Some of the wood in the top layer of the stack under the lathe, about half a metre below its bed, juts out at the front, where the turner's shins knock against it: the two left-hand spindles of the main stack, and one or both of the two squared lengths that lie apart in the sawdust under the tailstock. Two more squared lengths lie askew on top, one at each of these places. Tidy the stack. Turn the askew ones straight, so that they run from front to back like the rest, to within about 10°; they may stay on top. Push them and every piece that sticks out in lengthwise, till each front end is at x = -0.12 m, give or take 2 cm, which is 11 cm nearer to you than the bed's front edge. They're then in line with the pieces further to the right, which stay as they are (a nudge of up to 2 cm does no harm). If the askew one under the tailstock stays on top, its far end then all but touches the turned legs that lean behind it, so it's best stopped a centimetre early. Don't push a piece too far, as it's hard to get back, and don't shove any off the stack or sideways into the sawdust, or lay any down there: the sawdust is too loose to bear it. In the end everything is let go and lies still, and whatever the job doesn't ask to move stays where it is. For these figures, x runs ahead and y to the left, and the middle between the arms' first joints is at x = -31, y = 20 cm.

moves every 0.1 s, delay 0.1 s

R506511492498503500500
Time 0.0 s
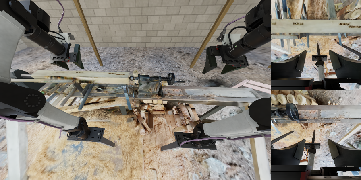C549 R602564335503589545600500493087 L414562350503587550600499497087

R513522484496505500500
R518530476495507499500
R516517481499506498500
R516514482501505497500
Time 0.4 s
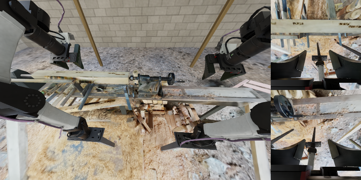C549 R605574329504593537599501486087 L414562350503587550600499497087

R518517482501505497500
R521526476498507497500
R517519482498505497500
R517518483499504496500
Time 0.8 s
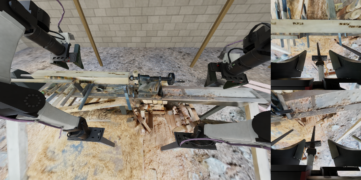C549 R609581324506594534598501480087 L414562350503587550600499497087

R519520482499505495500
R522526475497507495500
R517518481498505496500
R518518483499504495500
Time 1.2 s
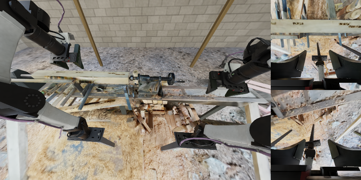C549 R615591317510595529596498471087 L414562350503587550600499497087

R519521481498505495500
R522527476497507495500
R518519481498505495500
R518520483498504495500
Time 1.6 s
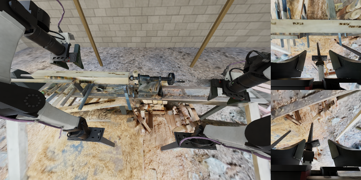C549 R620600310514596524593496464087 L414562350503587550600499497087

R518522484499505495500
R520529479497507495500
R516521484498505495500
R517522487499505494500
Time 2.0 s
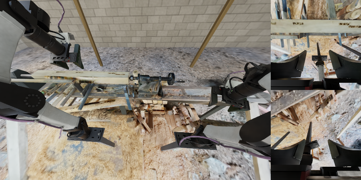C549 R624609304516597520590494457087 L414562350503587550600499497087

R517525488500506493500
R518533484499509494500
R516524488499507495500
R517524492500507494500
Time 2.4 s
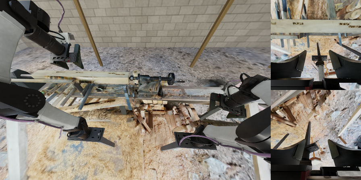C549 R626618300519597517587491451087 L414562350503587550600499497087

R517529494500508493500
R515539490499510495500
R513531492499509496500
R514529496501510495500
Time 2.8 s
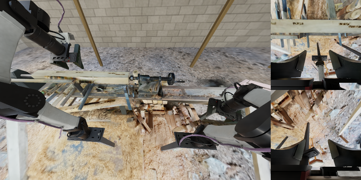C549 R629629297523596514583488446087 L414562350503587550600499497087

R515531499502511494500
R512540497502513495500
R511531498502512495500
R512529502503512494500
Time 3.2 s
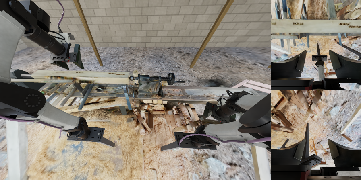C549 R630643295526596511578487439087 L414562350503587550600499497087

R514531505505513493500
R511539504504514494500
R508531503503512495500
R510529508505512493500
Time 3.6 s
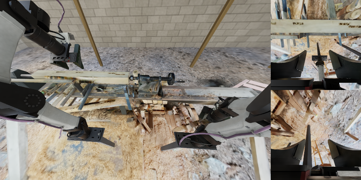C549 R630655295528596509571486431087 L414562350503587550600499497087

R512530512507512492500
R508538512506513493500
R506529511505511494500
R508527515507511492500
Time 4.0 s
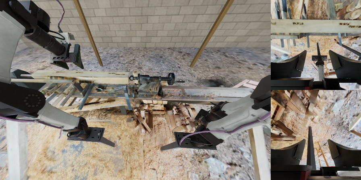C549 R630665296530595509564486425087 L414562350503587550600499497087

R510529517508512492500
R505538516508513493500
R504528513506511494500
R507526516508511493500
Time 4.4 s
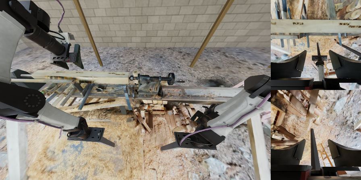C549 R629676298533594509557488419087 L414562350503587550600499497087

R510528519509512492500
R506538517508513493500
R507529516507510494500
R510527520509511493500
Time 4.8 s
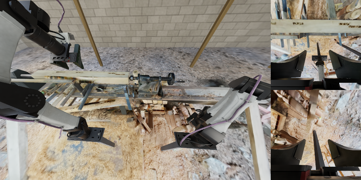C549 R627689300536593510549490413087 L414562350503587550600499497087

R511529521509512492500
R506537518508512494500
R503530512506510495500
R505524511506510495500
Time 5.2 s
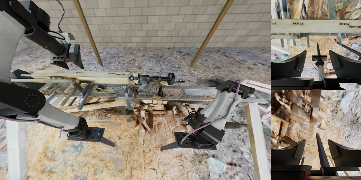C549 R628700305541590513542495409087 L414562350503587550600499497087

R505520511506510495500
R503521509505509496500
R501519506503508497500
R501516503502507498500
